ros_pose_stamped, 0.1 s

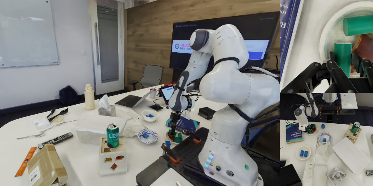R 367 -237 26, -7 10 -99, -51 85 12, 35. Camera -100 559 650, 69 -64 -34, -67 -74 4
pose: {position: {x: 0.3670, y: -0.2373, z: 0.0258}, orientation: {x: 0.267, y: -0.962, z: -0.058, w: 0.018}}
gripper: {position: 0.0347}

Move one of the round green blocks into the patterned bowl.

pose: {position: {x: 0.3671, y: -0.2373, z: 0.0258}, orientation: {x: 0.267, y: -0.962, z: -0.058, w: 0.018}}
gripper: {position: 0.0349}
